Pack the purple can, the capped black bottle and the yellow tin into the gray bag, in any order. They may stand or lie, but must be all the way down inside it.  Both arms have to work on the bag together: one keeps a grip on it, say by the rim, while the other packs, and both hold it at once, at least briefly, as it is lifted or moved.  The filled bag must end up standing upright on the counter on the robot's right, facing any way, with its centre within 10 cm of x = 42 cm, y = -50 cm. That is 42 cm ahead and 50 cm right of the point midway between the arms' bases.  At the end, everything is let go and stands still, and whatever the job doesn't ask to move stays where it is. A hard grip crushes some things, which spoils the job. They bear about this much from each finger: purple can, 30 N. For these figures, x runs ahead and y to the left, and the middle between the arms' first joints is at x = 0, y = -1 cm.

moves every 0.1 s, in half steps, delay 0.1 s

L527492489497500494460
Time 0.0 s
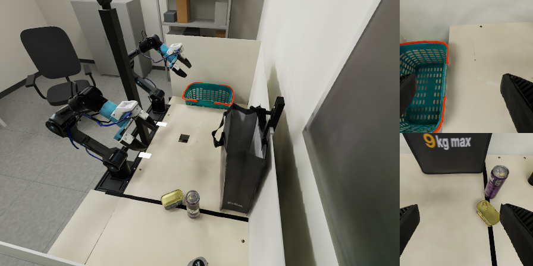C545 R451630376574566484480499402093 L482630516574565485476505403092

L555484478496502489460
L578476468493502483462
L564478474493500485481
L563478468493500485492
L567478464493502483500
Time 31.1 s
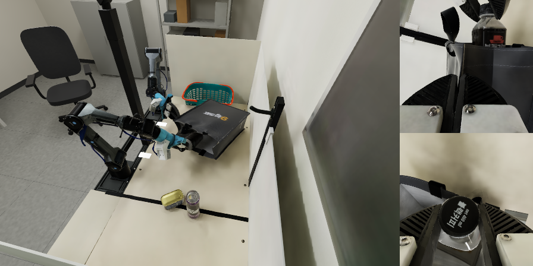C545 R480677405554579529418542538039 L470661444566517427468595493001

R525520528504502501490
R519510513502500500517
R513506506500500498517
R511502504500500498514
R511502502
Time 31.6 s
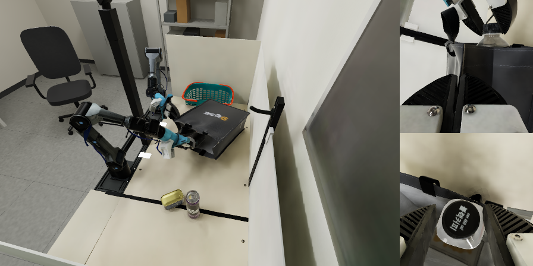C545 R482680409553579530418540540053 L470661444566517427468595493001

R509504503
R509504503
R507502503
R490486479
R474472456498500498500
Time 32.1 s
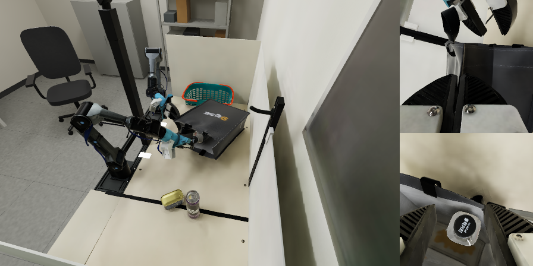C545 R483681409553579530418540540054 L470661444566517427468594493001

R473474462
R471472452491494497534
R469472441487490496534
R480474434478480492521
R493480438474472488500
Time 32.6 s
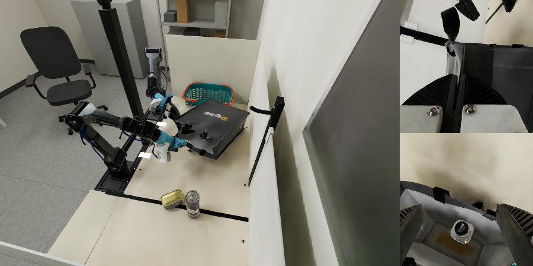C545 R479676399554580527417544535086 L470661444566517427468594493001

R502484443469466487500
R504488444467464486500
R504492444467464488500
R504494444468466490500
R504492442468466490500
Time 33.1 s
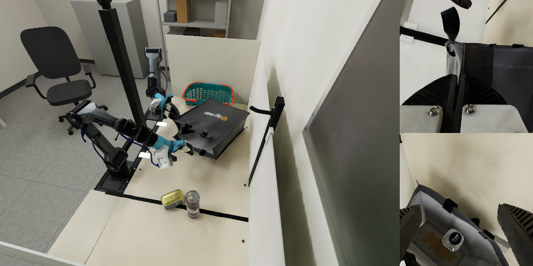C545 R480673386556580522418557505088 L470661444566517427468594493001

R502490443468466490500
R500490443468466490500
R500490443468466490500
R498490443468466490500
R498488443468466490500
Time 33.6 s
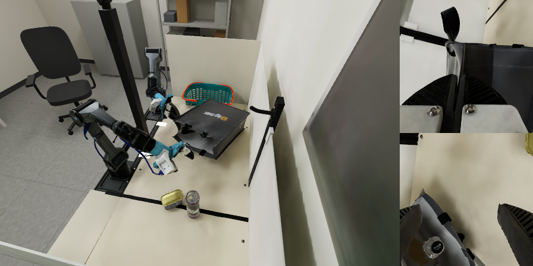C545 R481671373559579516426561470088 L470661444566517427468594493001

R496488446466464490500
R496488446466464490500
R494488446466466492500
R495488448466466492500
R495488450468466492500
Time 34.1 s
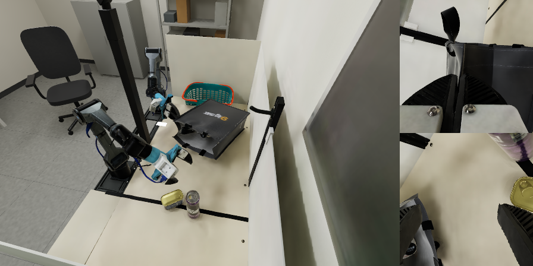C545 R481668362561578512440556443088 L470661444566517427468594493001

R495488450468466492500
R495490452468464492500
R494490452466464492500
R494492454466464492500
R494492454468464492500
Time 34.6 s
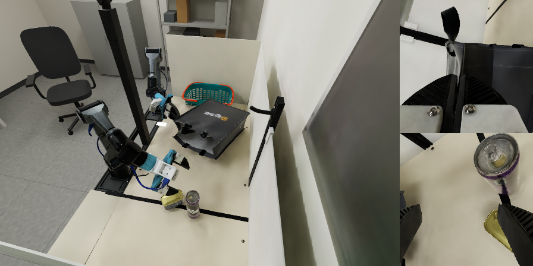C545 R481666351564577508460542419088 L470661444566517427468594493001

R497494458468464493500
R499494460470464493500
R499498462470464491500
R499500462470464491500
R498500476481474493500
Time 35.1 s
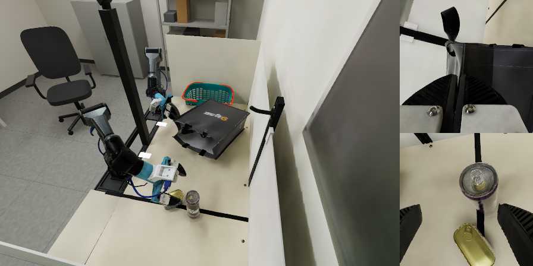C545 R481666342566575507484523404088 L470661444566517427468594493001

R498500480483476495500
R501500482483478495500
R501500482483478495500
R500500490489484496500
R500500490491486496500
